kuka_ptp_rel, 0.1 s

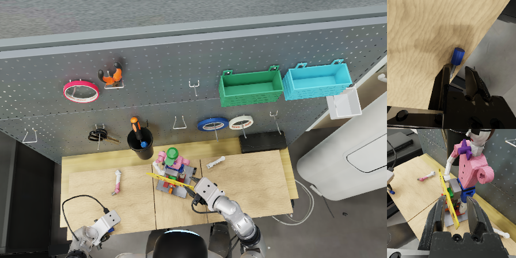R joints -27 -19 8 -49 36 80 15, 255 12 298, 50 76 -42, 83 -56 -2, 29. L joints 26 65 -7 5 -2 9 -43, 84 315 53, 10 -16 -98, -83 -55 0, 24. Camera 75 -10 1257, 36 2 -93, 8 -100 1

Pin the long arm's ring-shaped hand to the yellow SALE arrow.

R: GRIP(29.3)
L: PTP_REL {A1 -0.16, A2 -0.06, A3 -0.07, A4 -0.02, A5 0.09, A6 0.18, A7 -0.16}
L: GRIP(0.0)
